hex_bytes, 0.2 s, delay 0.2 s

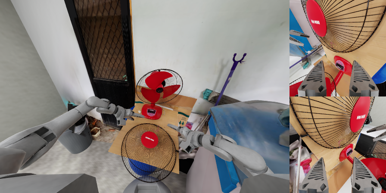R 237 551 463, -30 58 76, -69 -68 25, 118. L -61 525 577, 64 66 39, -77 55 32, 119. Base. Camera 676, 0 46 89, 100 0 0

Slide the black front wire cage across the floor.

7FE7E681580480A80703580D81482A8087FE807020800800800
